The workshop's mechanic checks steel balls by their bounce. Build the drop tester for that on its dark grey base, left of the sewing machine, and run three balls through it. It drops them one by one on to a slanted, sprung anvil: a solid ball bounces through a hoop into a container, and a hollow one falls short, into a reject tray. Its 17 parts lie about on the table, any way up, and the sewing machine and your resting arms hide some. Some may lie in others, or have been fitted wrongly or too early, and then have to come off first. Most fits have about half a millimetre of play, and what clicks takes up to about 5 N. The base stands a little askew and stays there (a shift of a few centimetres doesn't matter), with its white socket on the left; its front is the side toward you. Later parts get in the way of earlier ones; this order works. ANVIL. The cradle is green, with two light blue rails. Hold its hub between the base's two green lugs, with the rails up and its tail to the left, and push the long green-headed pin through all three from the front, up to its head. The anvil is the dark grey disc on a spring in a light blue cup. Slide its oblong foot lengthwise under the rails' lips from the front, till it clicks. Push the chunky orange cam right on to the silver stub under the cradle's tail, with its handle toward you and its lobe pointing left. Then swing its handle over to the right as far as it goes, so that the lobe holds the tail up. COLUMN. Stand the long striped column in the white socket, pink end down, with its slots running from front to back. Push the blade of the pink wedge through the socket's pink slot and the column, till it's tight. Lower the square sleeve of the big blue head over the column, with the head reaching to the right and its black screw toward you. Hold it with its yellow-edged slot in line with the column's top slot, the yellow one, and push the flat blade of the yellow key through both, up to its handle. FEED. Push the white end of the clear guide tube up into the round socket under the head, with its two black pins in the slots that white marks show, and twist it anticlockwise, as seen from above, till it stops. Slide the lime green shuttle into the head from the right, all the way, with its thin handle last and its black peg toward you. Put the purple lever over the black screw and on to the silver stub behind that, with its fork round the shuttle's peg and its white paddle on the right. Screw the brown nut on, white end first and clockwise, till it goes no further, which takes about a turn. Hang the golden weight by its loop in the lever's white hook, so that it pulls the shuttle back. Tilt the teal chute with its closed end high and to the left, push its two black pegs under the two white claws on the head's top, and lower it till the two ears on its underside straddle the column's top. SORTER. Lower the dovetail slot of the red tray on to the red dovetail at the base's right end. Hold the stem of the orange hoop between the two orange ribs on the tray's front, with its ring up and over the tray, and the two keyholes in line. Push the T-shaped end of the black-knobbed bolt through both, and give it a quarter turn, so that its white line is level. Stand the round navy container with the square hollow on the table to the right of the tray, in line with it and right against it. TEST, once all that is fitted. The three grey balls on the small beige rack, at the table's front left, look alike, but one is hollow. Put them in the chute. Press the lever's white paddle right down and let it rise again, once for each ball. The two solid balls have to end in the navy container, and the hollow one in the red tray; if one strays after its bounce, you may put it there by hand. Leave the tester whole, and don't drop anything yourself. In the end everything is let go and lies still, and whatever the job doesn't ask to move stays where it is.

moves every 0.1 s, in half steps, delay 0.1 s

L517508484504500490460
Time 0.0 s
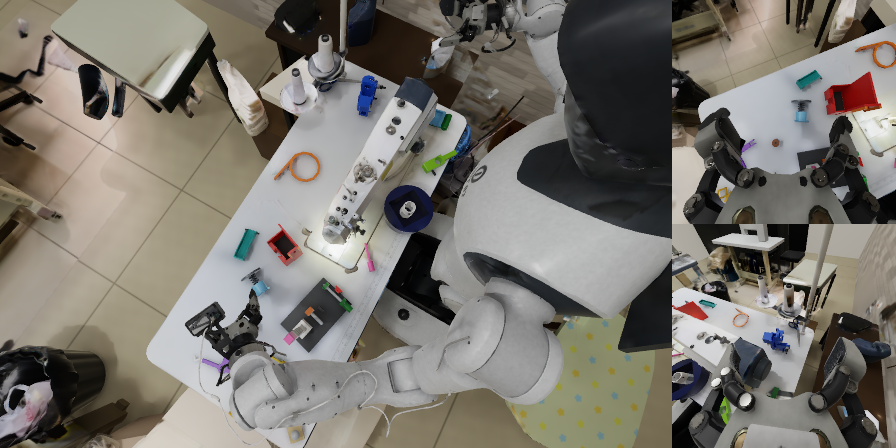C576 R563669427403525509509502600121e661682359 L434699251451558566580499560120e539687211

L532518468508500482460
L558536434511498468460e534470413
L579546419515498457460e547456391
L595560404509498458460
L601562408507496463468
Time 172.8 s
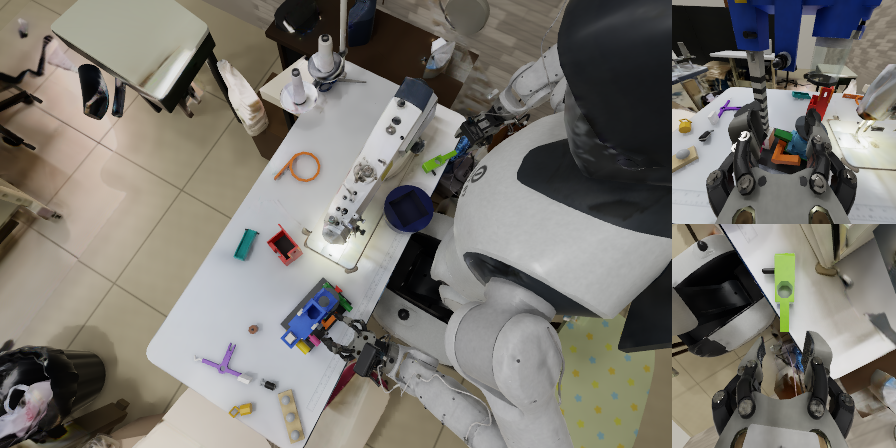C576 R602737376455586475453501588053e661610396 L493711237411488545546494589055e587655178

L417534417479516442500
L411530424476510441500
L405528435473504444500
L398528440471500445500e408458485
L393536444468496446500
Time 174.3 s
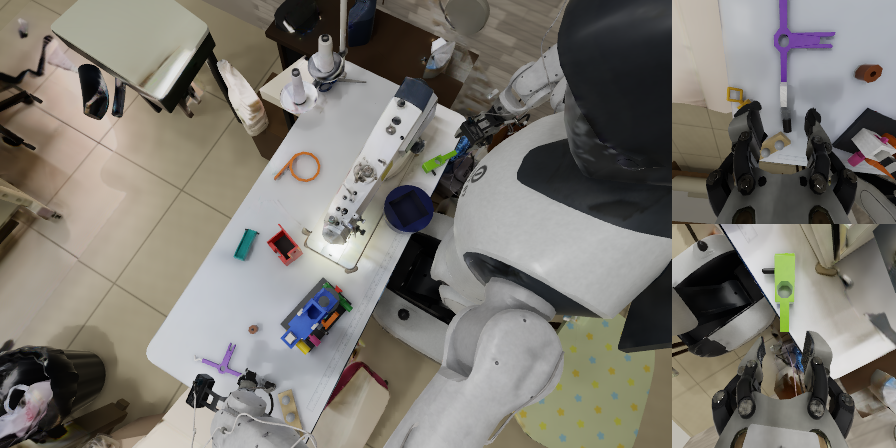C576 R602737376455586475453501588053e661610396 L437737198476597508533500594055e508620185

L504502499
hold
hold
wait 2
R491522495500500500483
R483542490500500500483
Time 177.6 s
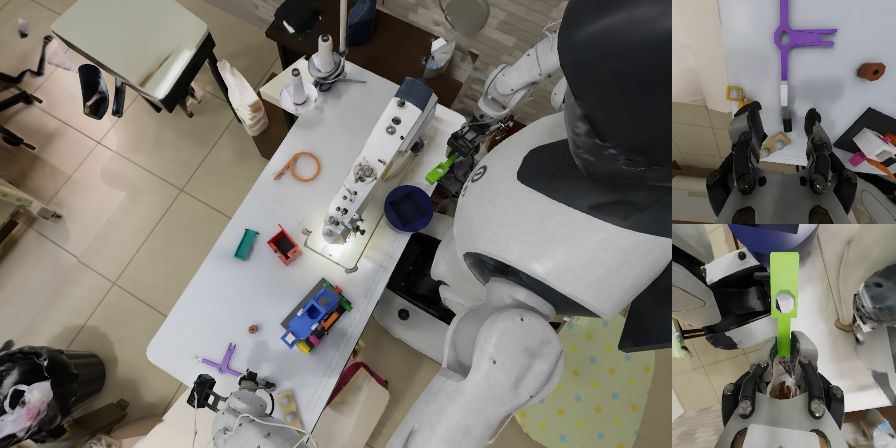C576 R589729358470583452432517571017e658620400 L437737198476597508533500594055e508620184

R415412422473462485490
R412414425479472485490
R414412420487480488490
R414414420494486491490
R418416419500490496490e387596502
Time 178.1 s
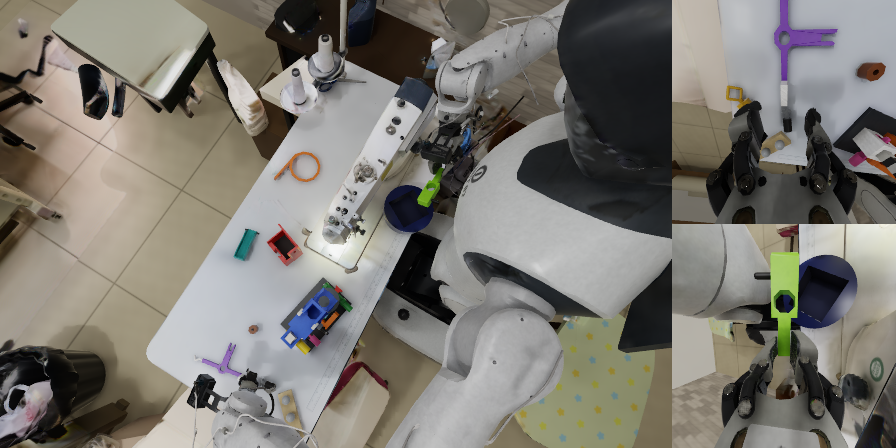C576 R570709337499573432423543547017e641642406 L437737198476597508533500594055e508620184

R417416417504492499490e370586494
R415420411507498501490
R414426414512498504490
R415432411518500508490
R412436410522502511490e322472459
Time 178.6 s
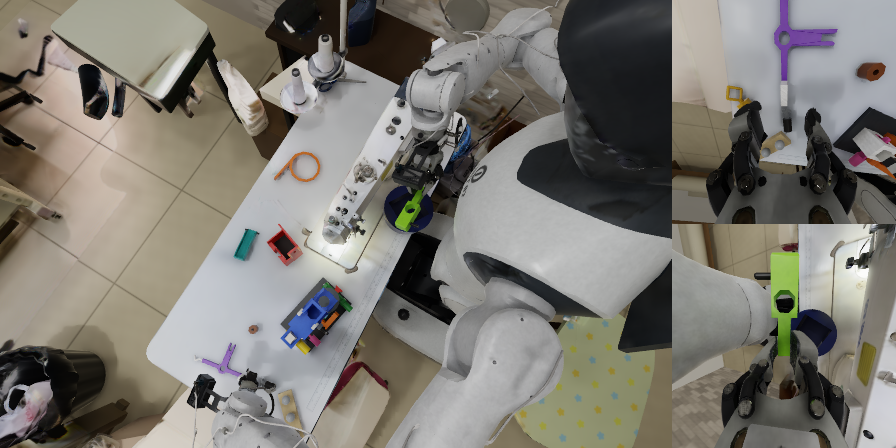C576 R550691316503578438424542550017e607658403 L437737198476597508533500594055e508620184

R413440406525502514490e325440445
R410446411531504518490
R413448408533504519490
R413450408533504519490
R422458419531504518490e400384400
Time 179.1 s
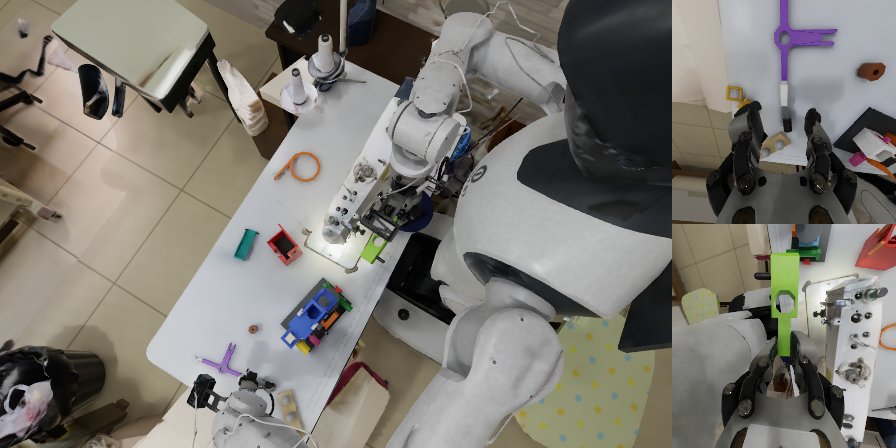C576 R528677293490591459424520562017e567645386 L437737198476597508533500594055e508620184

R431466431526504516490e431386409
R443478450520504511490
R455484458514504509490
R467496470509502505490
R475504476e493458473
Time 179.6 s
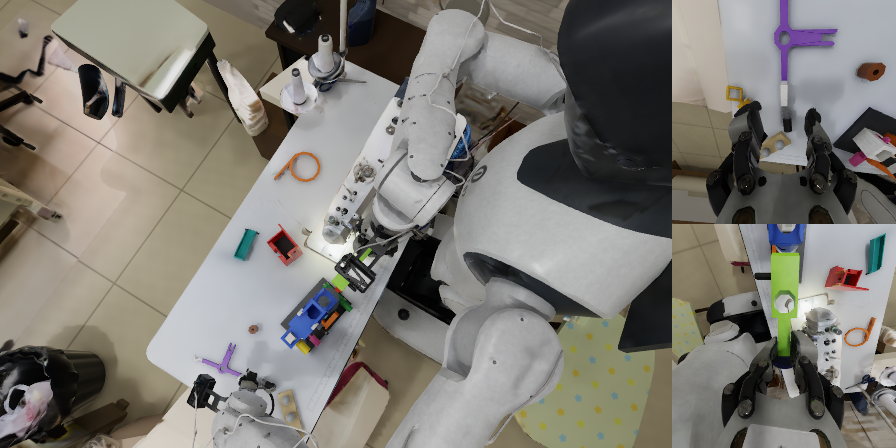C576 R514671278481595476425501566017e552626366 L437737198476597508533500594055e508620184

R485506489e498464490
R490500502
R496498501
hold
hold
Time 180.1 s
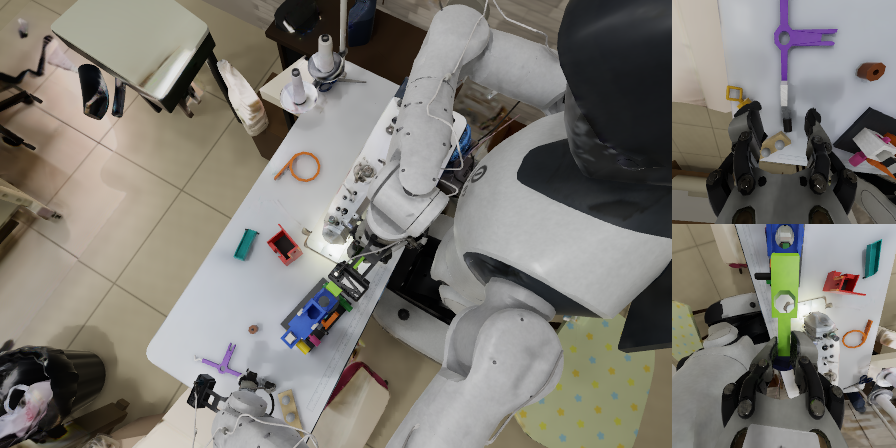C576 R512672276480595477425500566017e551621363 L437737198476597508533500594055e508620184

R499502496499500503490
R497506493497502503490
R497508493497502503490
R499510492497500503490e504470505
R497510493495500504490e506464504
R491508499498502505490
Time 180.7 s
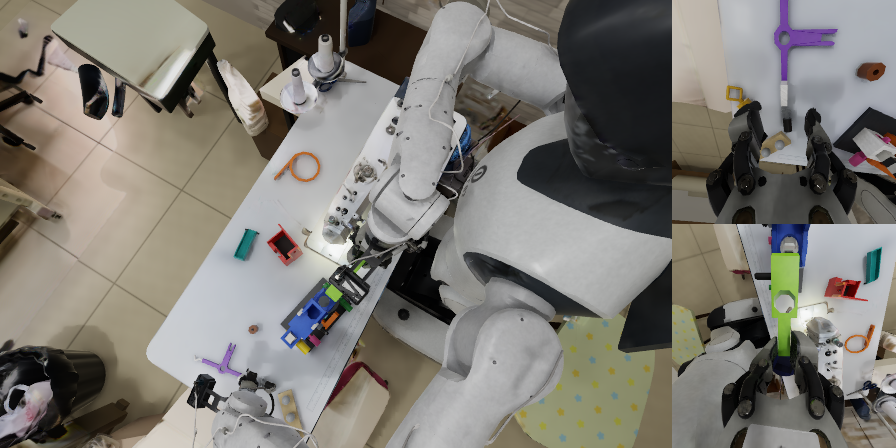C576 R512674273478594474425501566017e551619363 L437737198476597508533500594055e508620184

R494506500
R496504495497500503490
R493506492e503490501
R493506494497500503490e503488501
R492506497498500505490
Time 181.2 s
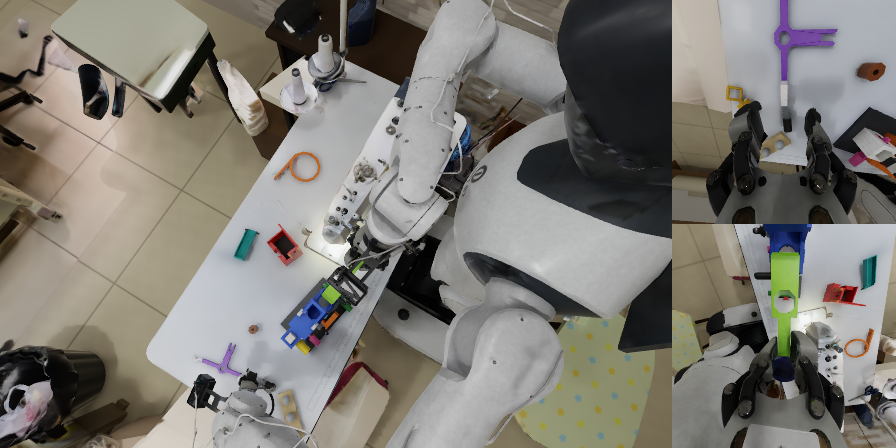C576 R510675272475592472426500567017e551617363 L437737198476597508533500594055e508620184

R493506494495500504490
R494506496
R494506496495502504490
R491508495494500507490
R497508497
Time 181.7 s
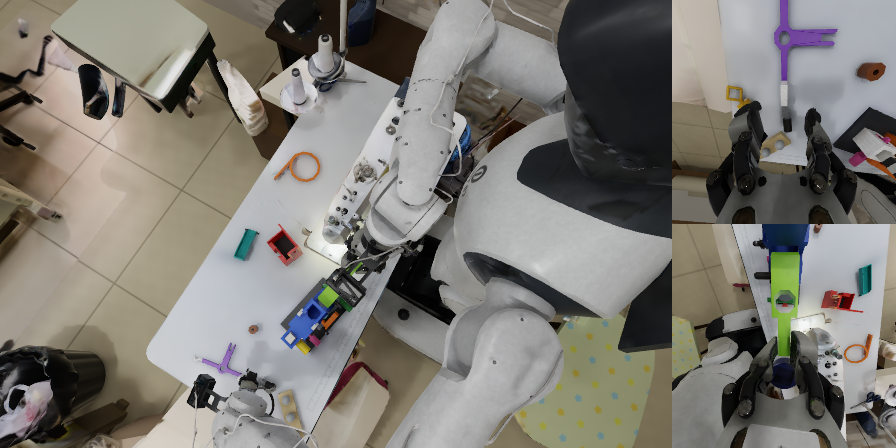C576 R508676270471590468426500567017e551618364 L437737198476597508533500594055e508620184

R497508499497500503490
R496508495493500505490
R496510495493500505490
R495510498493502505490
R495510498493502505490
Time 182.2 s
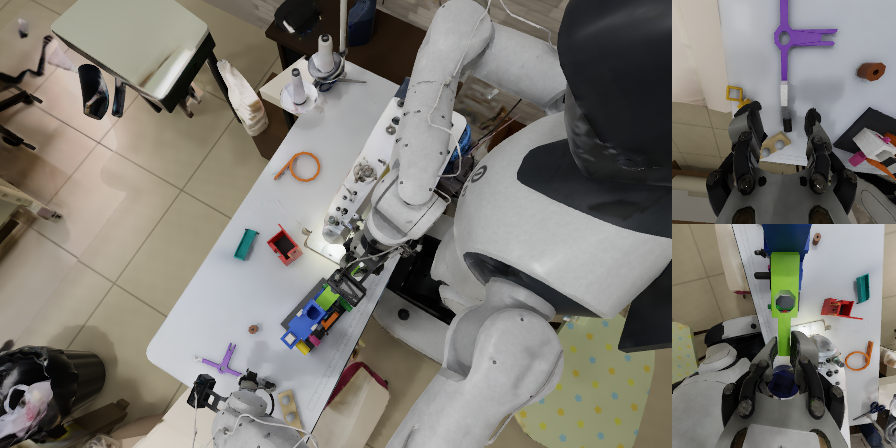C576 R507678269467587464425500567017e552621365 L437737198476597508533500594055e508620184

R497510497495500504490
R496508495
R493506494497500503490
R490504491
R492502490
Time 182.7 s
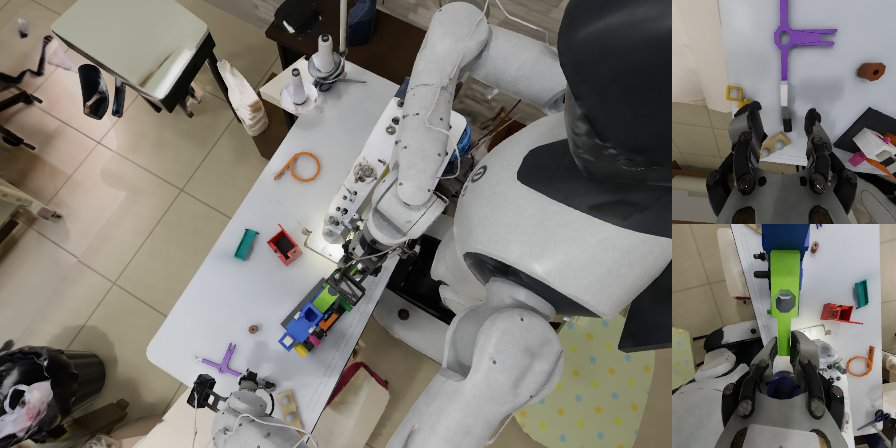C576 R505680268464585461426500567017e552623366 L437737198476597508533500594055e508620184

R493498492
R493498494
R497498497
R497498497
R497498497
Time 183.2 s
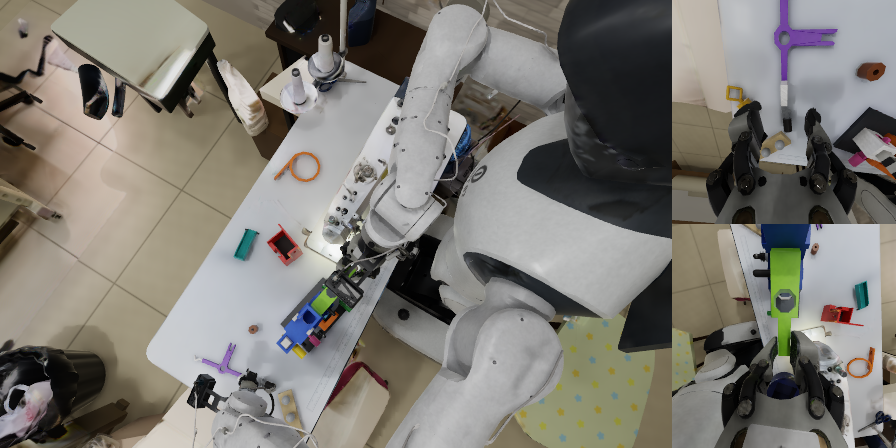C576 R504680267464585461426500567017e551623365 L437737198476597508533500594055e508620184

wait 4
R493498494
R490498491
R489498489
R489498489
R488498487
R489498489
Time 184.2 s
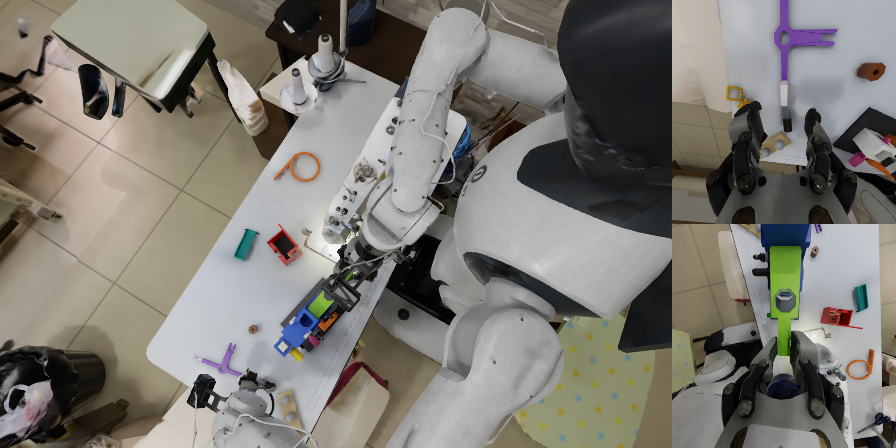C576 R503680265464585461426500567017e551623363 L437737198476597508533500594055e508620184

R489498489
R489498489
R489500489
R491500488
R488500487
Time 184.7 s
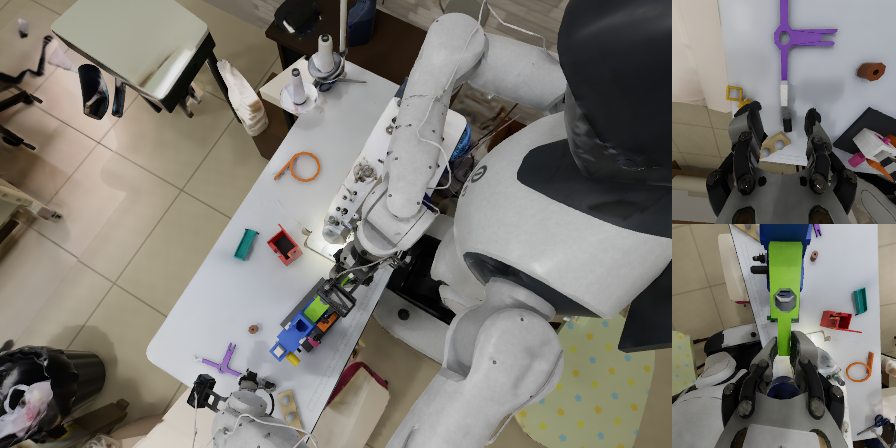C576 R501680263464585461426500567017e550623360 L437737198476597508533500594055e508620184

R489498489
R491498488
R491500488
R491500488
R491500488
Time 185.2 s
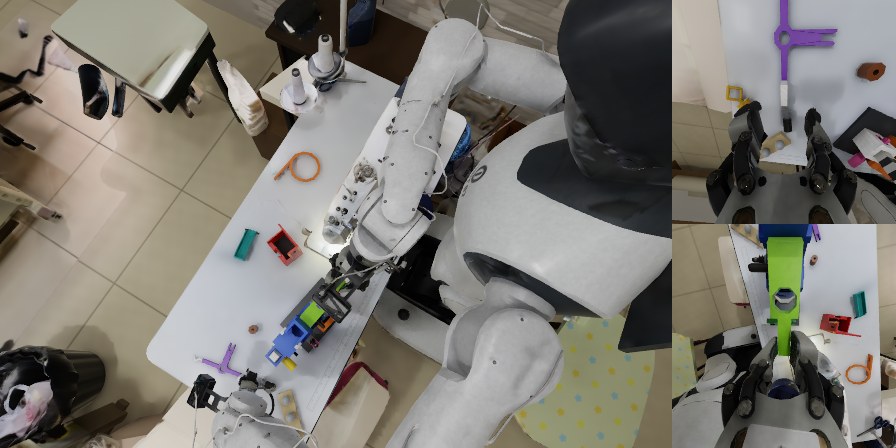C576 R499679260464585461426500567017e549623358 L437737198476597508533500594055e508620184

R491500488
R492500490
R491500488
R491500488e497514486
R491500488e497514488
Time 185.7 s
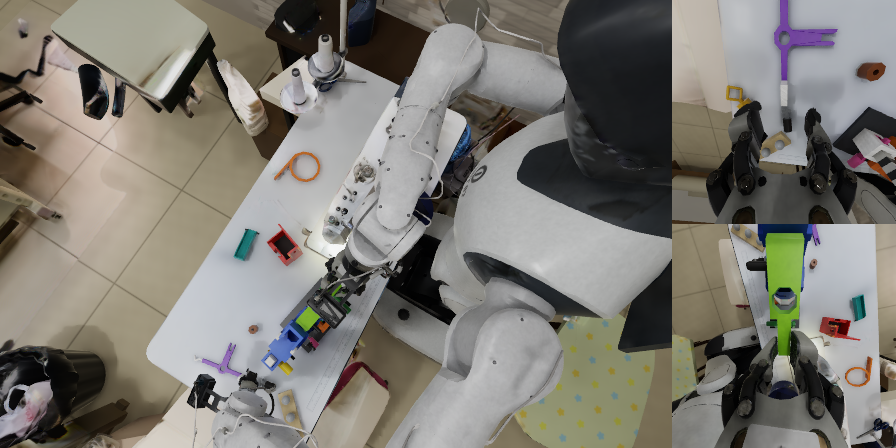C576 R496679258464585461426499567017e549623355 L437737198476597508533500594055e508620184

R495502493
hold
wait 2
R499500496
R499500496
R498502494
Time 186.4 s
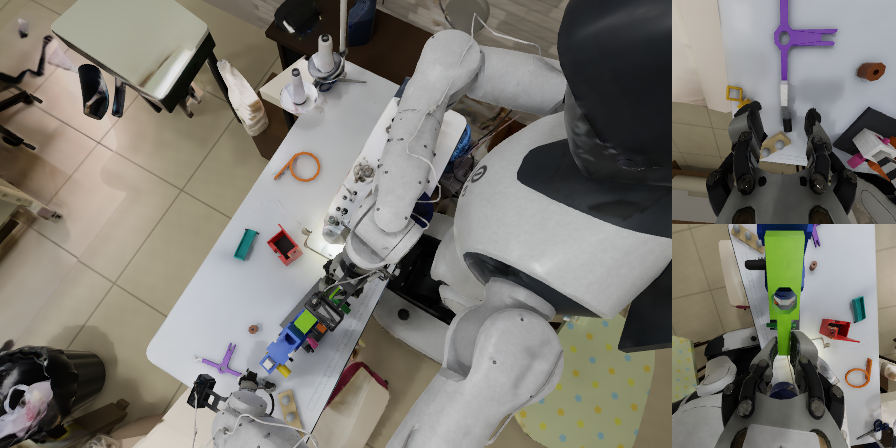C576 R496679257464585461426500567017e548625354 L437737198476597508533500594055e508620184

R495502493
R494502491
R494500491
R494500491
R492500490
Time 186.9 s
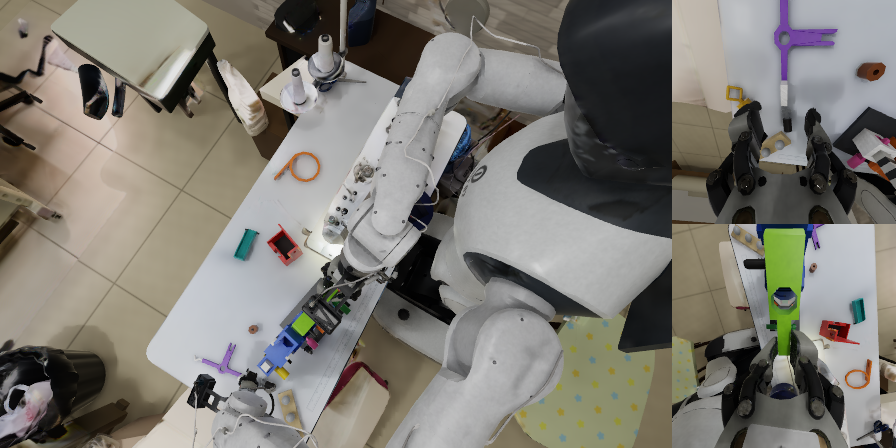C576 R494679256464585461426500567017e548625352 L437737198476597508533500594055e508620184

R495502493
hold
R503502503
R507502506
R506502504
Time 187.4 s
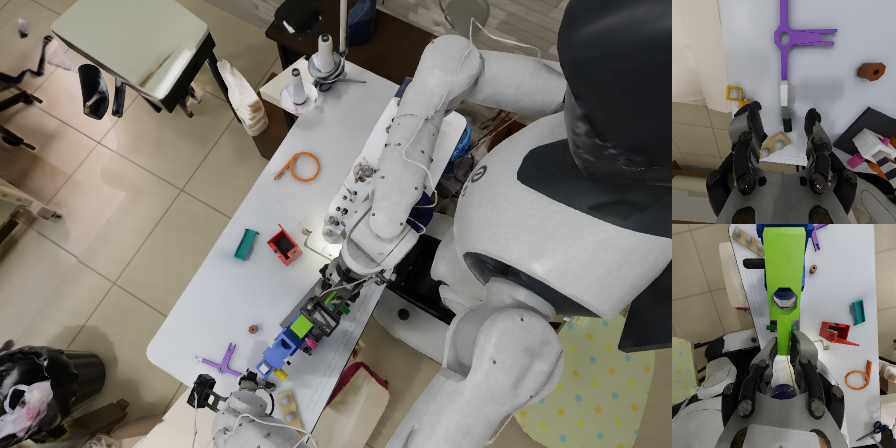C576 R494679255464585461426500567017e548625351 L437737198476597508533500594055e508620184

hold
hold
hold
R500502500500500500516
R500502500500500500516
R500500500500500500513
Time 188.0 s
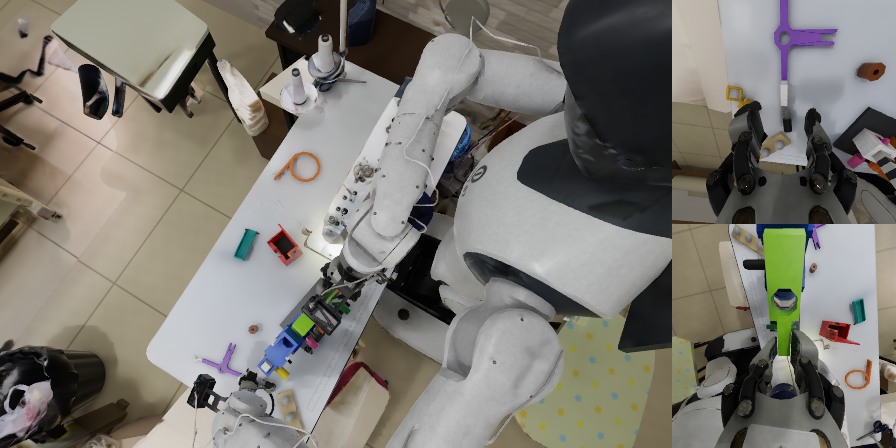C576 R494680256464585461426500567023e548625352 L437737198476597508533500594055e508620184

hold
hold
hold
hold
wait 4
R500500500500500500469
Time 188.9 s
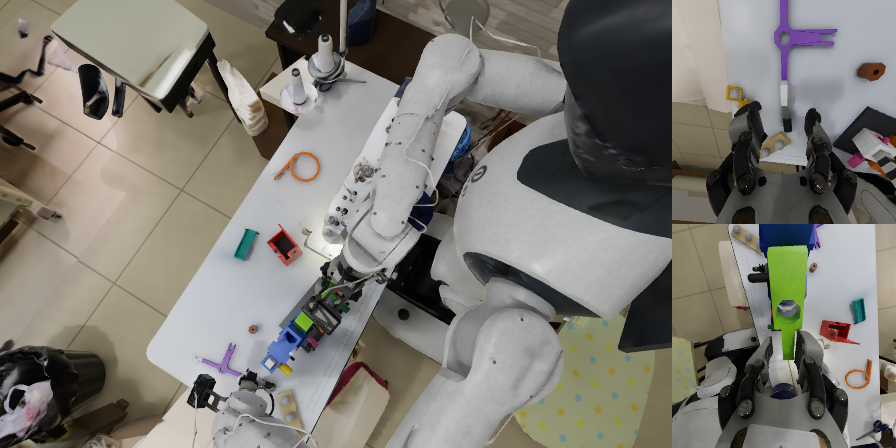C576 R494680256464585461426499567031e548625352 L437737198476597508533500594055e508620184

R500500500500500500469
R500500500500500500481
R500500500500500500484
R500500500500500500484
R500500500499500498484
hold
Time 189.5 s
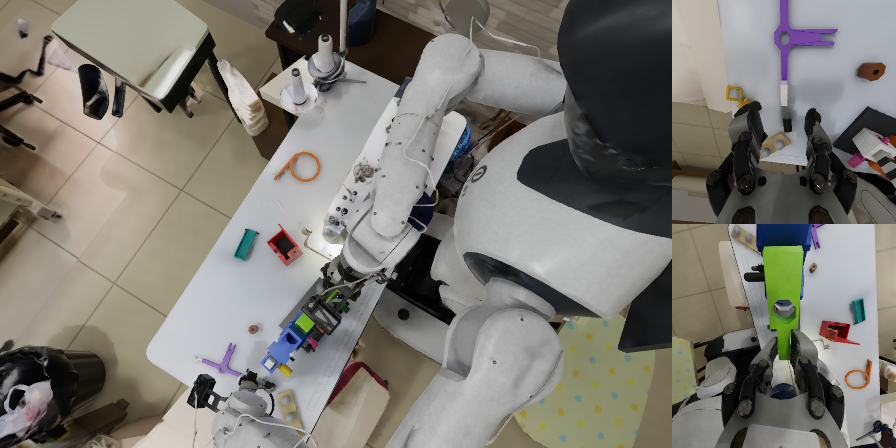C576 R494680256464585461426499567017e548625352 L437737198476597508533500594055e508620184

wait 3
R503502501
R503502503
R507502508
R511504511
R511506511
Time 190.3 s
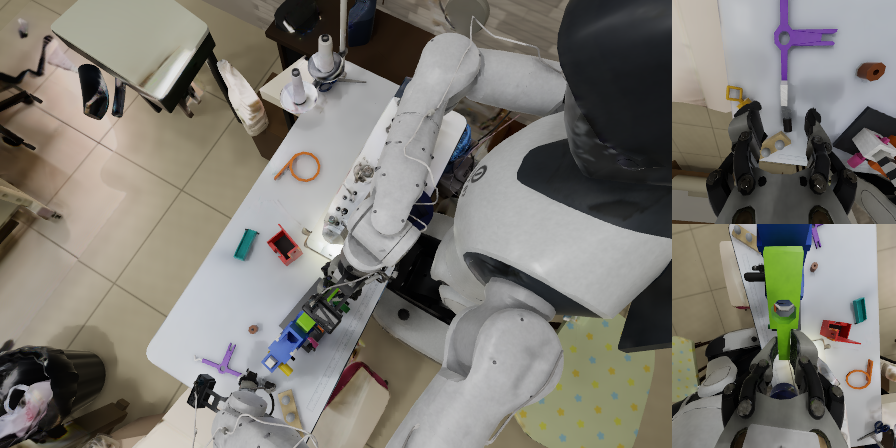C576 R495680256464585460426500567017e548625353 L437737198476597508533500594055e508620184

R509506512
R510506513
R512506514
R512506514
R510506513
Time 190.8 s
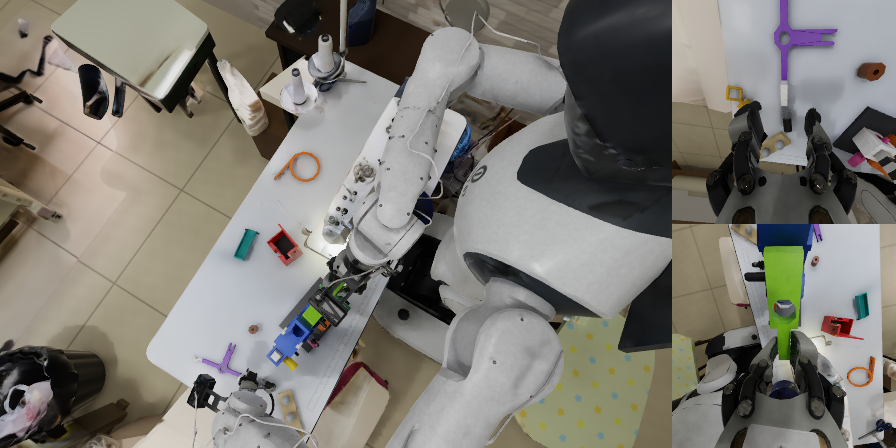C576 R498681259465585460426500567017e549626356 L437737198476597508533500594055e508620184

R510506513
R510506513
R509506512
R509506512
R509506512
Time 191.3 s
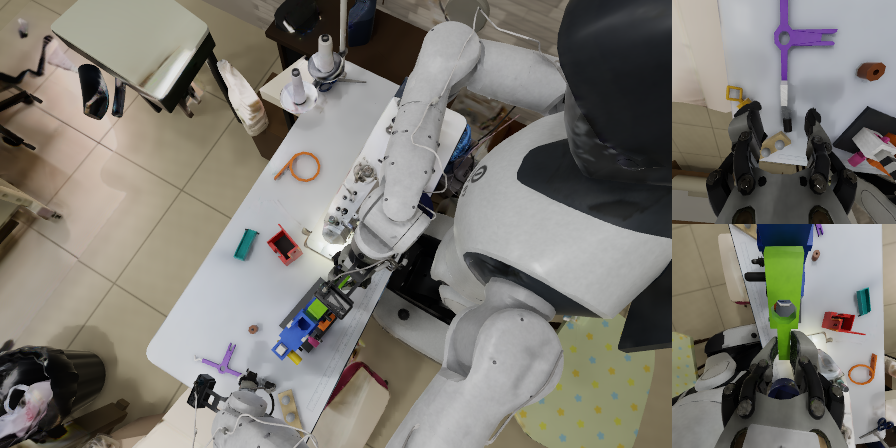C576 R500682262465585460426500567017e550626360 L437737198476597508533500594055e508620184

R506506510
R506504510
R506504510e504514511
R506504509e504514509
R507504506
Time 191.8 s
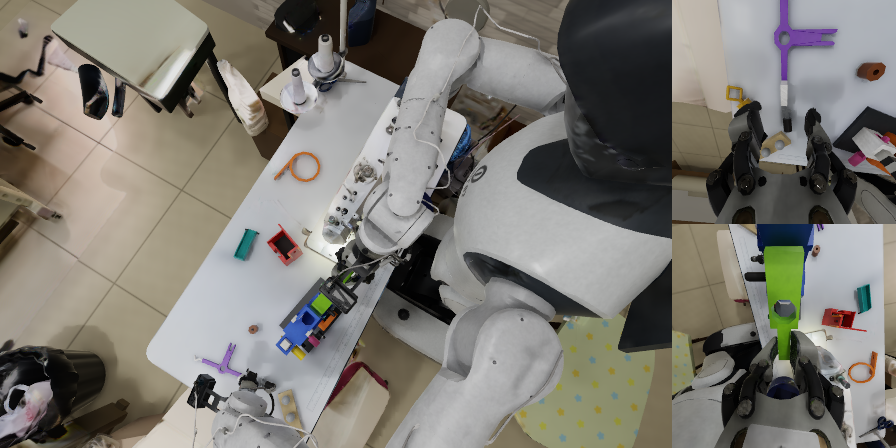C576 R502683264465585461426500567017e550628362 L437737198476597508533500594055e508620184

R506502509
R506502509
R506502509
R506504510
R509504512
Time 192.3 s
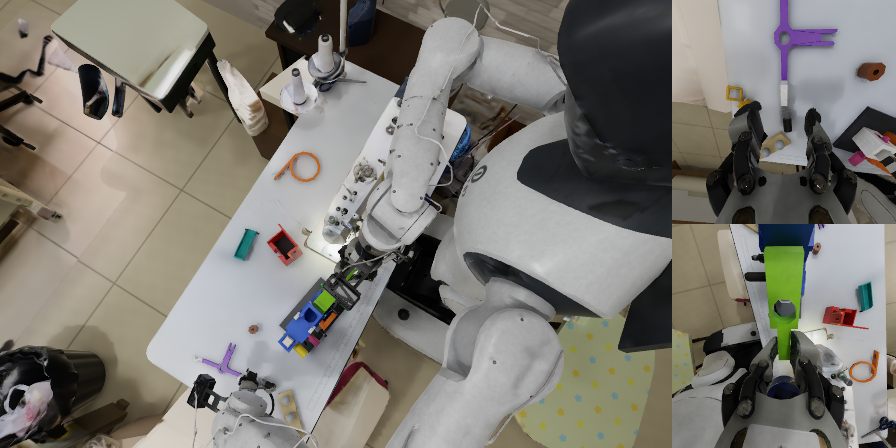C576 R504684266465585460426500567017e551629364 L437737198476597508533500594055e508620184

R510506513
R506504510
R502504506
R501504504
R501504504
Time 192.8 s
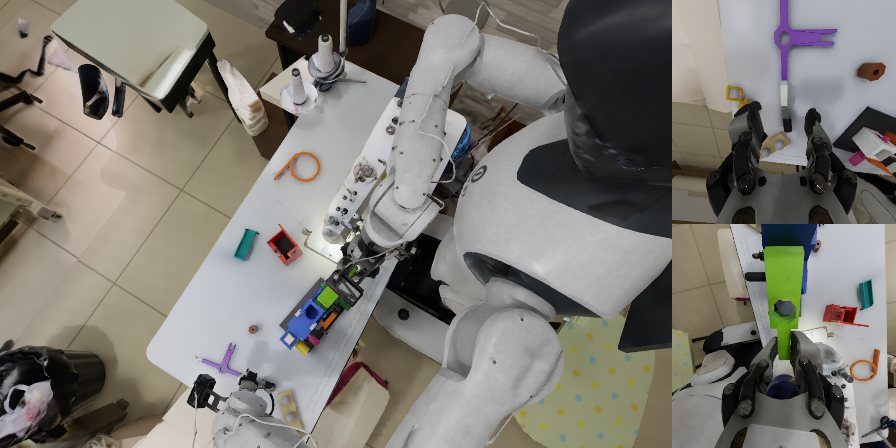C576 R505684267464585460426500567017e552629366 L437737198476597508533500594055e508620184

R501504504
R501504504
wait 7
R524502506
R549504510
R558532516505496491490
R553558520511494485490
R546600523515496479490
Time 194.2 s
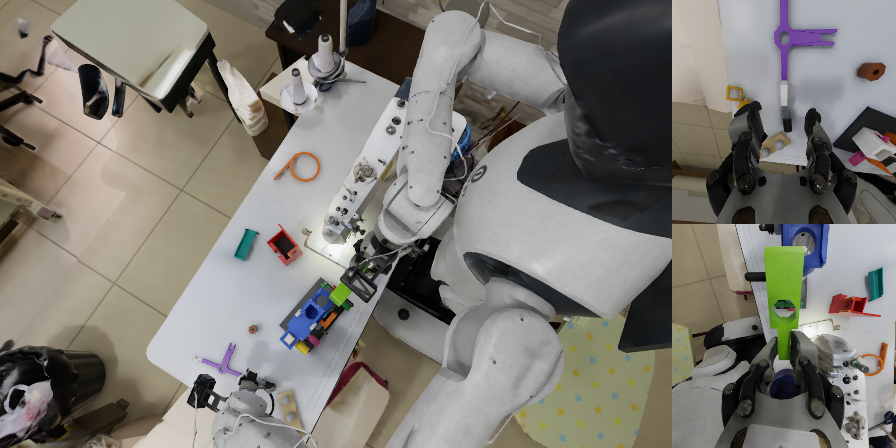C576 R513688270467586462425501566017e553631369 L437737198476597508533500594055e508620184

R550634523517494474490
R544644519517496478490e500570478
R541642516517498483490e504576473
R547638516517498484490
R546632518517500489490
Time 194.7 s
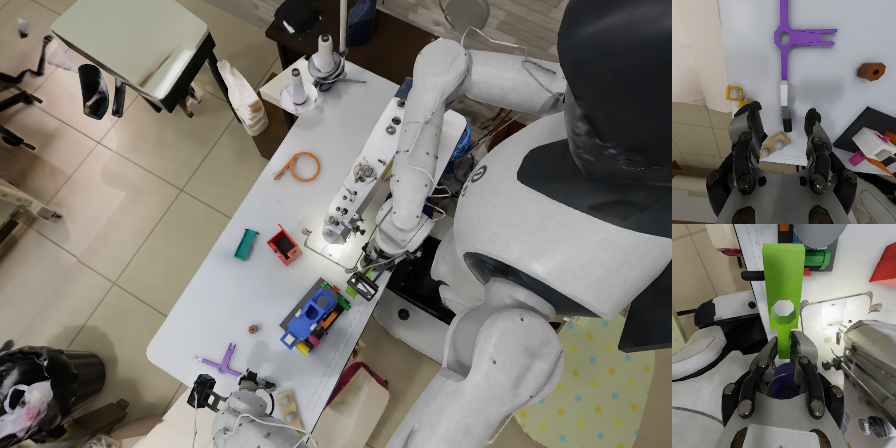C576 R523720276484595475424504565017e553643365 L437737198476597508533500594055e508620184

R536614516514502492490
R530598511510502494490
R516570502506500498490e515550483
R506552500e515544490
R505526496
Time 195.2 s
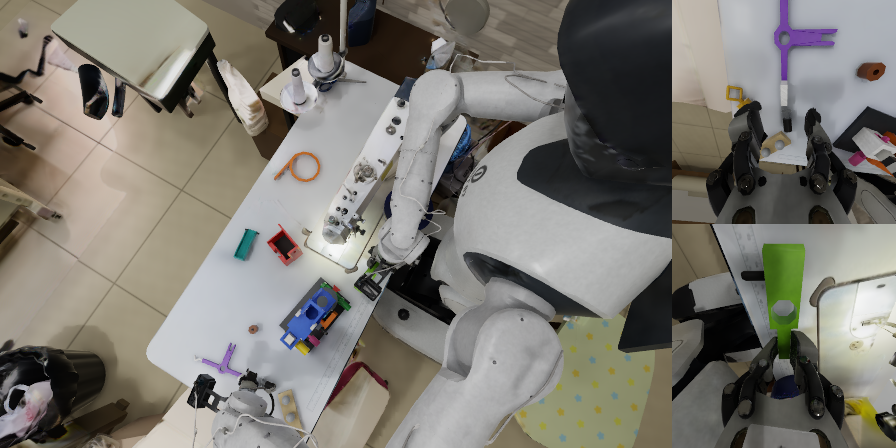C576 R530744279488598485424501565017e555654360 L437737198476597508533500594055e508620184

R500510500
hold
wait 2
R497504499
R497510499
R499508498
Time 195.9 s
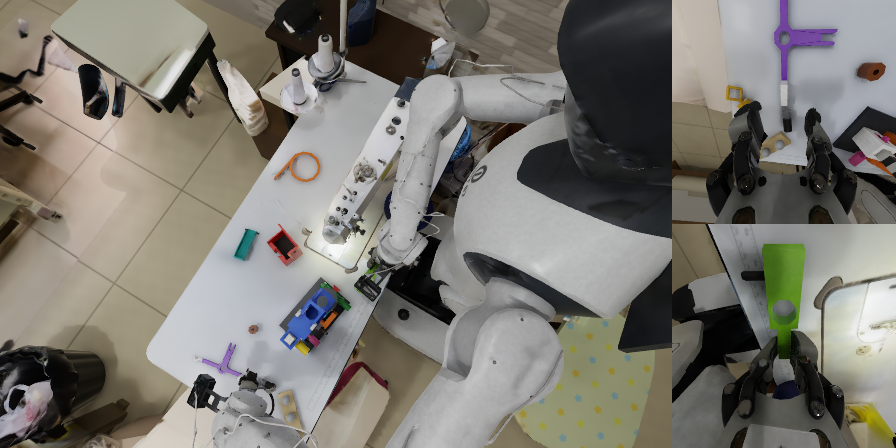C576 R530747279489598484424502566017e556657359 L437737198476597508533500594055e508620184

R499508498
R499508498
R499508498
R501508497
R500506496
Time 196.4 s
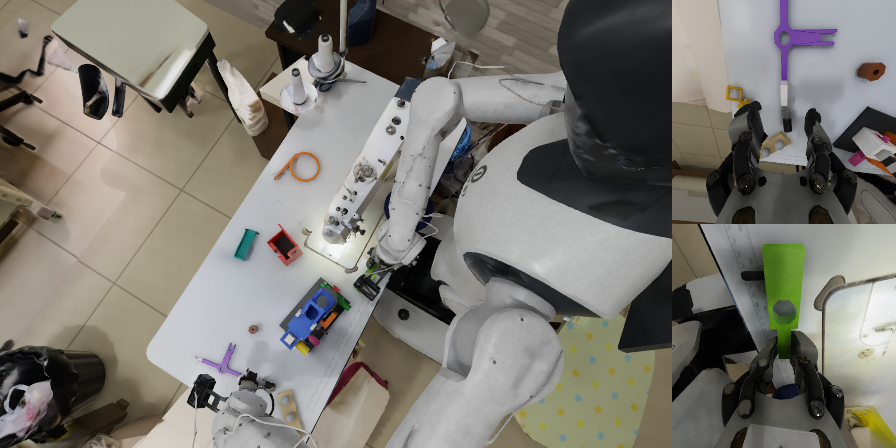C576 R530749279489598485425502566016e557658359 L437737198476597508533500594055e508620184

R500506496e508514499
R499502496e506512500
hold
hold
hold
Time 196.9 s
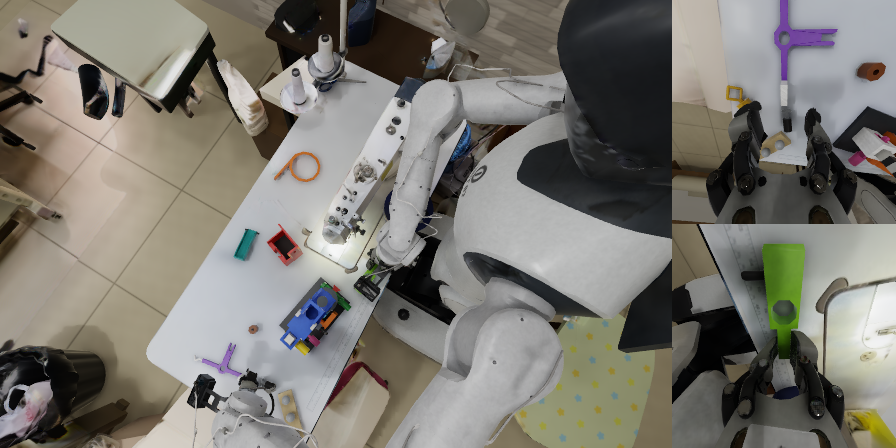C576 R530750279488598484424501565016e558660358 L437737198476597508533500594055e508620184

R500500500500500500516
R500500500500500500516
R500500500500500500514
hold
hold
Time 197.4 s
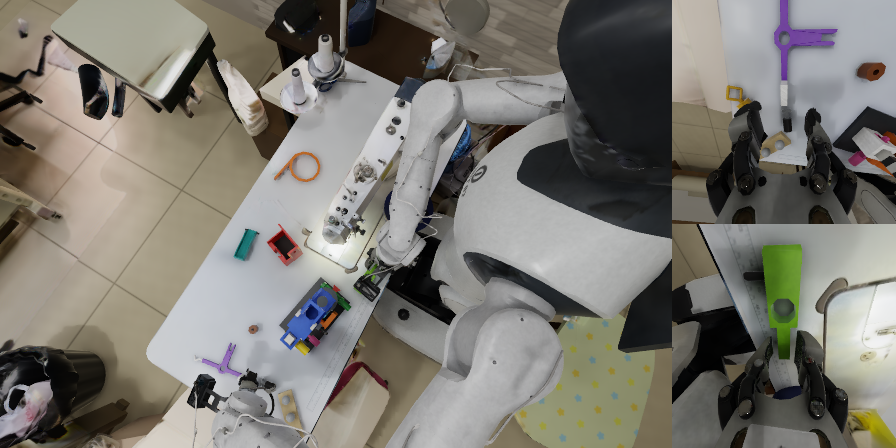C576 R530750279488598484424501565031e558660359 L437737198476597508533500594055e508620184

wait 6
R503498501490500508500
R503498503481500516500
R509500505472500522500
R511500506467500526500
R514500507474500521500
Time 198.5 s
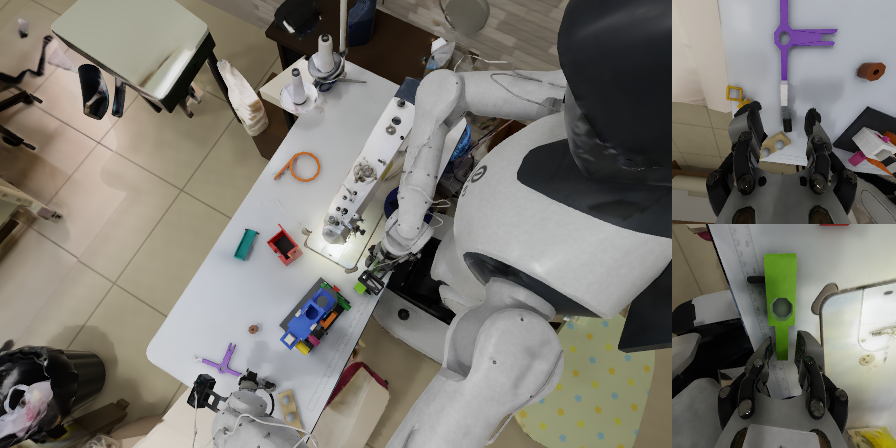C576 R529750279475592469424501565031e562662367 L437737198476597508533500594055e508620184

R513502506482500514500
R508500499491498506500
R507502501
Re507506501
Re507506501
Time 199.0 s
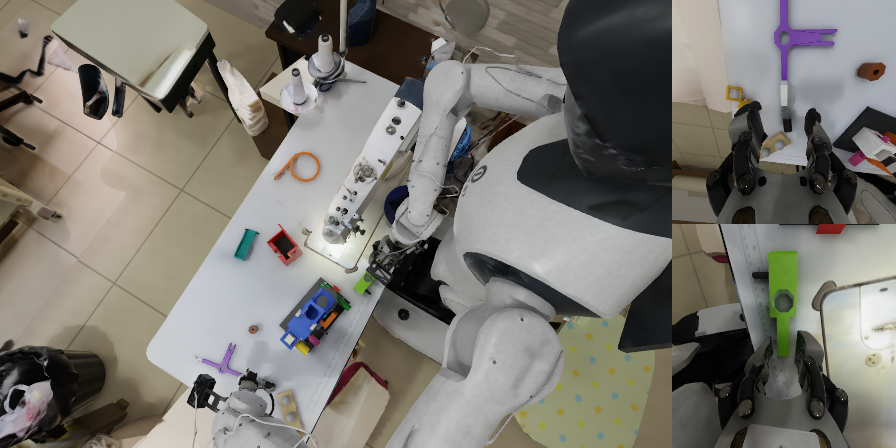C576 R531750280468586460424501565031e569665375 L437737198476597508533500594055e508620184

hold
hold
hold
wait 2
R499500498500500500468
R499500498500500500468
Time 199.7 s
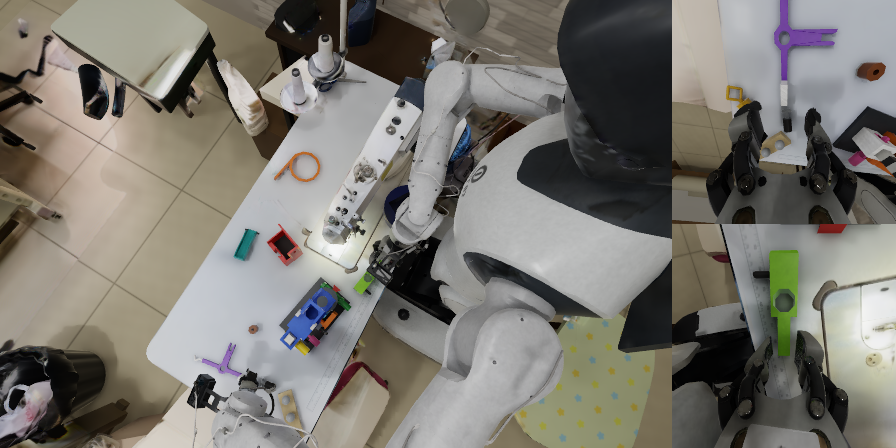C576 R531750280468586460424502564031e569666375 L437737198476597508533500594055e508620184

R499500498500500500480
R500500500500500500484
R500500500500500500484
R500500500500500500484
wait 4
R500474500
R500450500
R489414494500498494490
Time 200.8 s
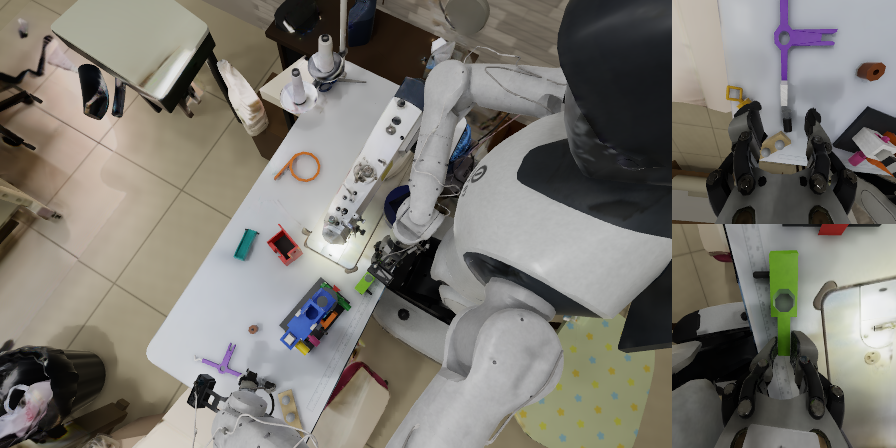C576 R532747280468586460423502564017e568664376 L437737198476597508533500594055e508620184

R482394492501496487490
R467368483502494484490
R466358479503494480490e463452483
R460350480502494484490e465456477
R457352485502498488490
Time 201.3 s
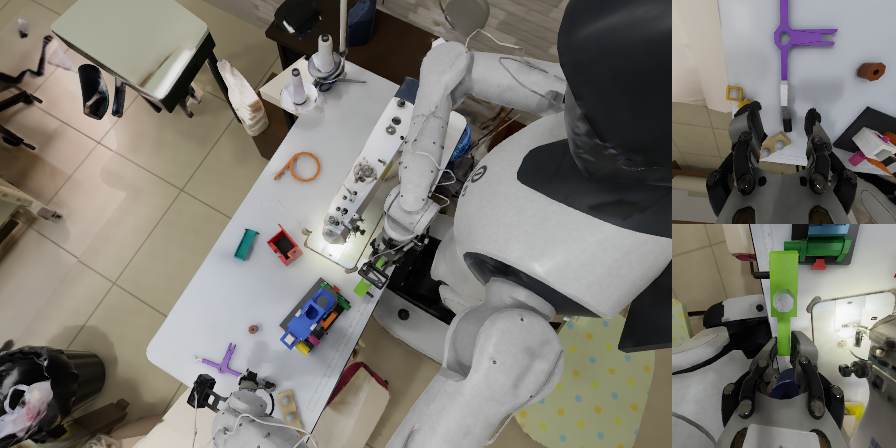C576 R529722278483591462422512561017e562654375 L437737198476597508533500594055e508620184

R455352494506502500490
R455354505510504509490
R459364510513504510490
R460374514514506509490
R464402508512506508490e485396480
